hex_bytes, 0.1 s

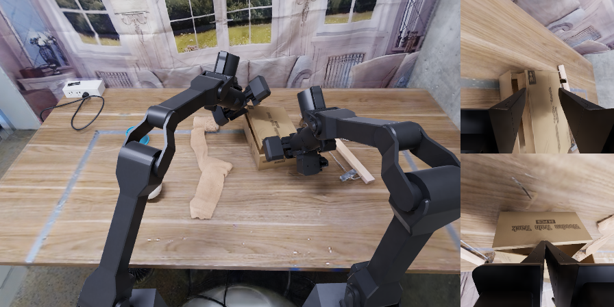R 151 580 549, -25 84 48, -95 -11 -30, 0. L 58 533 696, 54 65 54, 77 -64 0, 44. Camera 658, -1 73 68, 100 2 0

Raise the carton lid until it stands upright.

8008008007F280A80BFFF8178437E58008008007DD
